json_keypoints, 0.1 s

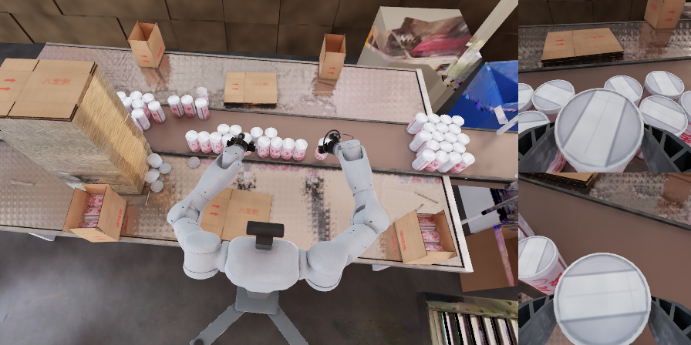R 648 -273 170, 60 28 -75, 41 -91 0, 62. L 630 134 182, 82 -12 -56, -15 -99 0, 63. Camera -159 10 1365, 46 3 -89, 9 -100 1
{"right": {"points": [575.6, -306.0, 259.9, 631.0, -235.0, 170.5, 665.2, -310.0, 170.2]}, "left": {"points": [531.9, 149.3, 249.4, 624.1, 93.5, 182.3, 636.7, 175.3, 182.6]}}

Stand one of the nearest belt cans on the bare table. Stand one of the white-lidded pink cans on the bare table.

{"right": {"points": [516.4, -321.3, 259.1, 577.5, -266.1, 169.4, 596.9, -303.3, 169.5]}, "left": {"points": [484.2, 146.3, 272.7, 577.9, 104.8, 206.8, 586.6, 146.0, 206.7]}}
